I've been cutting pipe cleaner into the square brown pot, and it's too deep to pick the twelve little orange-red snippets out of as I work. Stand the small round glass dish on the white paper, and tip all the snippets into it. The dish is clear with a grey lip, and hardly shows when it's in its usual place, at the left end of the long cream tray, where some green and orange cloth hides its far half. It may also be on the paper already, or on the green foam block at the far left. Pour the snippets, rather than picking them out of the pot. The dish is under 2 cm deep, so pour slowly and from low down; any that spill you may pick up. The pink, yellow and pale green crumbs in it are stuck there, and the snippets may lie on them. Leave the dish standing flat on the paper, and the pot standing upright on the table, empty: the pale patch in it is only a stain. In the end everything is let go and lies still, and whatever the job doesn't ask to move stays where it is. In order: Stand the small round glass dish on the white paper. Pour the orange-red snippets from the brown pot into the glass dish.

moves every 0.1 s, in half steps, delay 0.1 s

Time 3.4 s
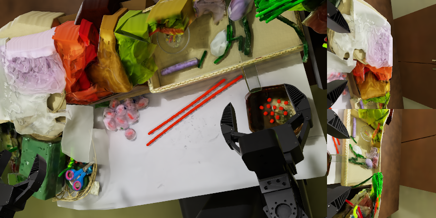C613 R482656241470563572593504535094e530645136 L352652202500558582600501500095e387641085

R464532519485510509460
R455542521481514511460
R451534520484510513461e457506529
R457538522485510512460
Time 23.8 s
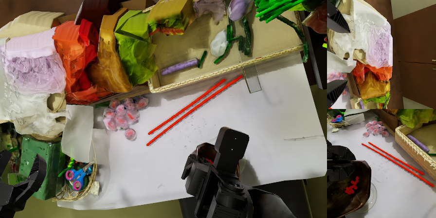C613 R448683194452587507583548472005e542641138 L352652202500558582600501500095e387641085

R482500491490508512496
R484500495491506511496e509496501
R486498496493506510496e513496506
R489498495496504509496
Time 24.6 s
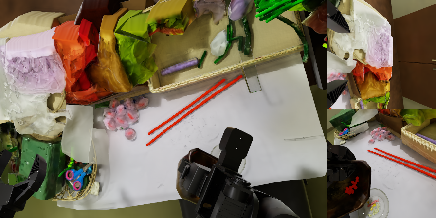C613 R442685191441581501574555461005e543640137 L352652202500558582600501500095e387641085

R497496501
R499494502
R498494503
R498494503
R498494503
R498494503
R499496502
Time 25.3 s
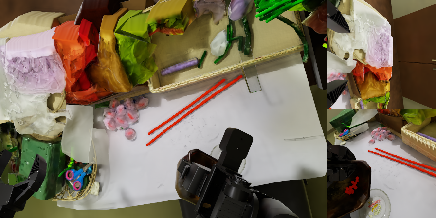C613 R442685191440580501573555460005e543640136 L352652202500558582600501500095e387641085

hold
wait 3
R502500501497498505496
R503500502493498510496
R512508510491500513496
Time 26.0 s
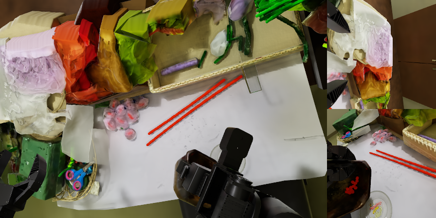C613 R441684191437578499571557460005e544640137 L352652202500558582600501500095e387641085

R516508513487500520496
R523510515484500521496
R527510517482502520496
R524508518485502519496
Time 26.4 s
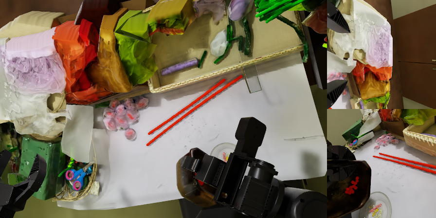C613 R444684193426566491562563453005e548638140 L352652202500558582600501500095e387641085

R521504516485500519496
R520502513487500516496
R517504514490500512496
R513504509492500512496
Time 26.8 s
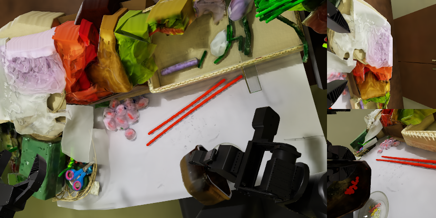C613 R447684195418555485553566447005e551637144 L352652202500558582600501500095e387641085

R512502508493500510496
R511502505493500507496
R509502508495500508496
R508502505495500508496
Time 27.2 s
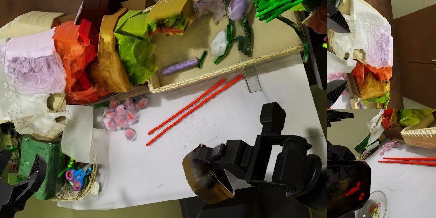C613 R449684197414548483548567443005e552636147 L352652202500558582600501500095e387641085

R508502505493500507496
R508502503493500507496
R508502503495500508496
R508502503495498508496
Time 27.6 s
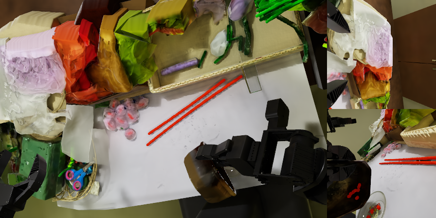C613 R451683198411542481544567440005e552636149 L352652202500558582600501500095e387641085

R507502504493498507496
R508502505493500507496
R508504503495500508496
R508504503495500508496
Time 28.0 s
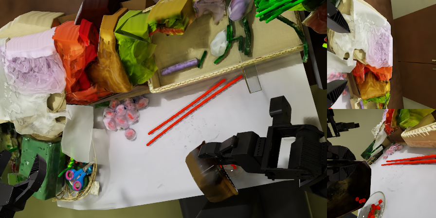C613 R452683199409535479540567438005e551637152 L352652202500558582600501500095e387641085

R507504504493500507496
R507502504493500507496
R508502503495500508496
R506502502496500507496
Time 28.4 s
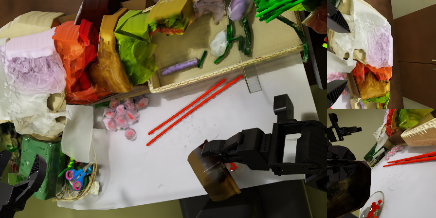C613 R453683200407530478537566435005e550637154 L352652202500558582600501500095e387641085

R503502502
hold
hold
hold
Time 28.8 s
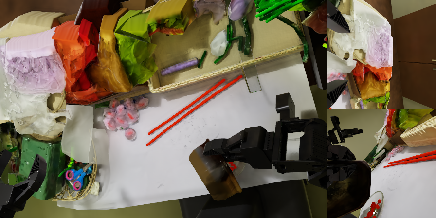C613 R454684200406527478535566434005e550637156 L352652202500558582600501500095e387641085

hold
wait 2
R503496499503496495496
R504490501507494490496
R509484504514490483496
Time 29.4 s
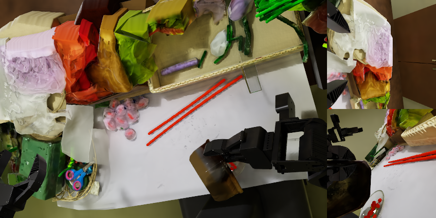C613 R455683200407529477537566435005e551636156 L352652202500558582600501500095e387641085

R514484504521486475496
R514488507525484473496
R513494506524484475496
R513500509525484476496
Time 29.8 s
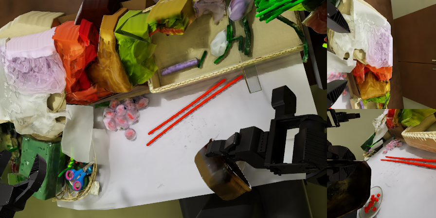C613 R457682200417548473555566449005e556633158 L352652202500558582600501500095e387641085

R515500510528484475496
R515498510528484475496
R515498510527484477496
R513498509529486478496
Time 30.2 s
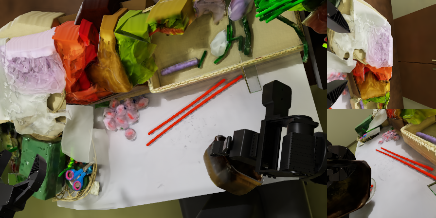C613 R461682202430567475572563469005e558631161 L352652202500558582600501500095e387641085

R513500506529486478496
R513500506529484478496
R513502509529484478496
R513506509529484481496
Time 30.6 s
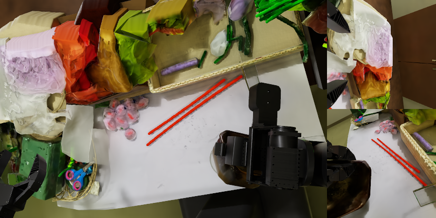C613 R464683203445582483584554490005e559629162 L352652202500558582600501500095e387641085

R513510509531484482496
R514514507531484482496
R513516506533484483496
R514518504533484483496e511492498
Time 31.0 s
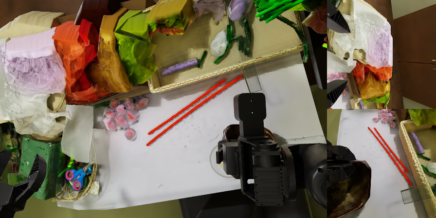C613 R467686205458591497590542511005e559629163 L352652202500558582600501500095e387641085

R513516502531484485496e512492496
R514516504533484486496
R514518504532484487496
R513518502532484487496
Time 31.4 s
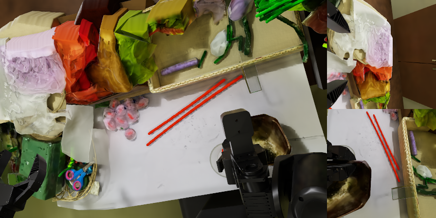C613 R470690207468593515592527530005e561628161 L352652202500558582600501500095e387641085

R515516503532484487496
R513516502533484490496
R514518504533484490496
R513518502532486492496
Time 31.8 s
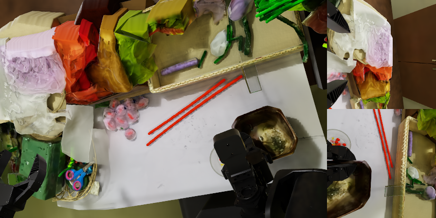C613 R473693209472590535589510546005e563627157 L352652202500558582600501500095e387641085

R513518502535486494496
R513518499535484494496
R512520496532484495496
R508520498524490496496
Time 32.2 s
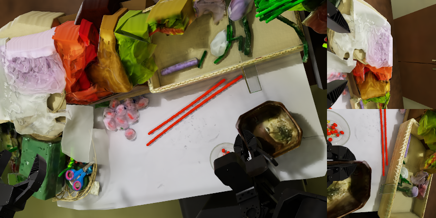C613 R475697210471580553583493556005e567623152 L352652202500558582600501500095e387641085

R509522497512494496496
R506516502508496498496
R506512506508498498496
R504508505507500500496
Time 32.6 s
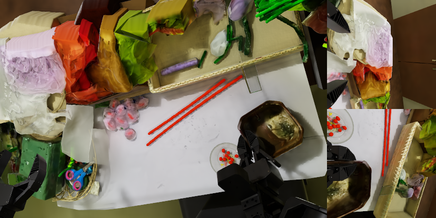C613 R476701210470575559580486559005e568622151 L352652202500558582600501500095e387641085

R502508504
R501508506
R499508504
R499502504
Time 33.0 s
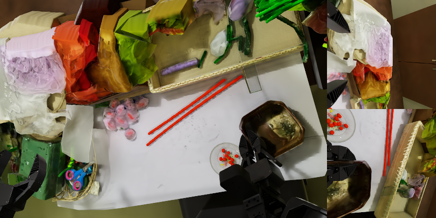C613 R476703210470574560580485559005e568622150 L352652202500558582600501500095e387641085

R502502504
R503502502
R503502502
R503502502
R503502502
hold
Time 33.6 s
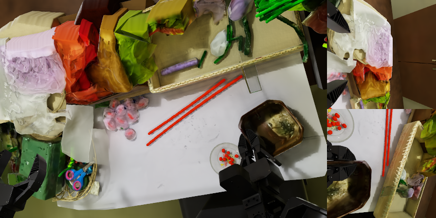C613 R476703210469574560580485558005e568623150 L352652202500558582600501500095e387641085

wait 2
R503500499501500498524
R503500499501500498524
R498500499500498500520
R498498499500498500508
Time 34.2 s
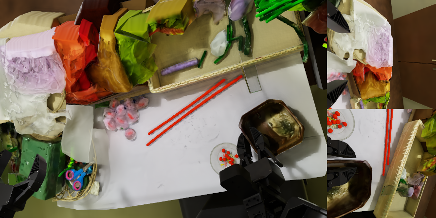C613 R477704210470573561580484558023e568623150 L352652202500558582600501500095e387641085

hold
R497496501
R497498501
hold
R500488500
R501478498
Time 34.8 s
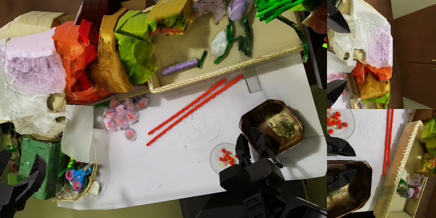C613 R477703210470574561579484559028e568622150 L352652202500558582600501500095e387641085

R503456495500502500505
R507438490500502500505
R506424487501500503507
R508422484502498501505
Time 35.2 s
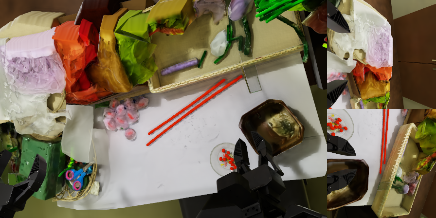C613 R478694208470574561580484558032e571618151 L352652202500558582600501500095e387641085

R507440486500498500505
R502458489
R502480497e504494493
R501494498e499500490
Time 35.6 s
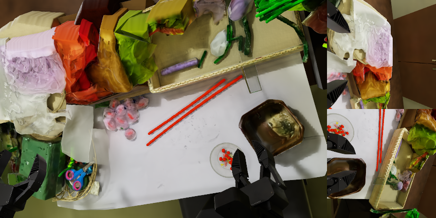C613 R479683206470574560579484559037e575612153 L352652202500558582600501500095e387641085

R500498500
hold
hold
hold
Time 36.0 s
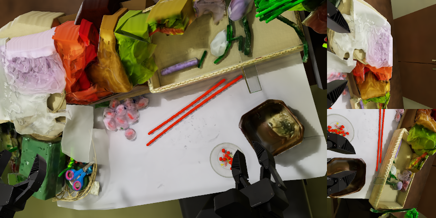C613 R479683206470574560579484559037e576612152 L352652202500558582600501500095e387641085

hold
hold
hold
hold
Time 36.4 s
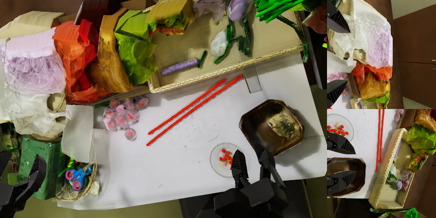C613 R479682206470574560579485559037e576612152 L352652202500558582600501500095e387641085

hold
hold
hold
hold
